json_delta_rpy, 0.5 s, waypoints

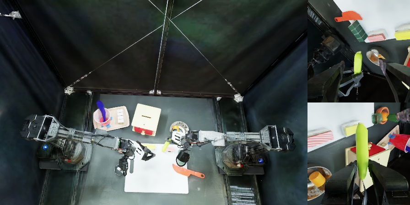R 53 -62 185, 9 61 -78, 10 78 62, 15. L -18 34 201, -4 -72 -69, 56 56 -61, 60. Camera -231 81 1219, 44 -5 -90, 2 -100 7

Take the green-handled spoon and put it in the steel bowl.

{"right": {"position": {"x": 87.1, "y": -93.0, "z": -29.6}, "rotation": {"roll": -16.3, "pitch": -1.1, "yaw": -13.2}, "grip": 0.00}, "left": {"position": {"x": 1.3, "y": 37.5, "z": 15.9}, "rotation": {"roll": 0.8, "pitch": 0.0, "yaw": -0.2}, "grip": 1.00}}
